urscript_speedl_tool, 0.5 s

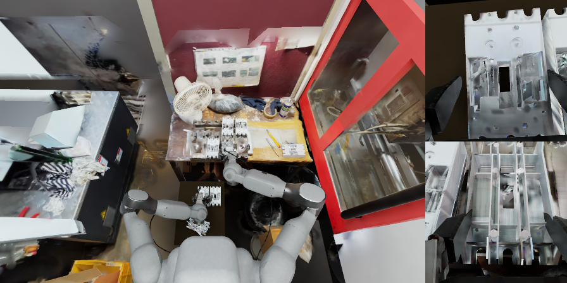R 70 1157 567, -1 72 69, 100 1 0, 74. L -101 1432 361, 0 87 49, 100 1 -1, 82. Camera 1229, -2 87 49, 100 2 0

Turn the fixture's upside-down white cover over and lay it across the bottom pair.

speedl(in_tool([-0.025, -0.045, -0.160, 0.44, 0.18, 0.31]), a=5) # right
rq_move(169) # right
speedl(in_tool([0.094, -0.001, -0.164, -0.80, 0.13, -0.18]), a=5) # left
rq_move(9) # left
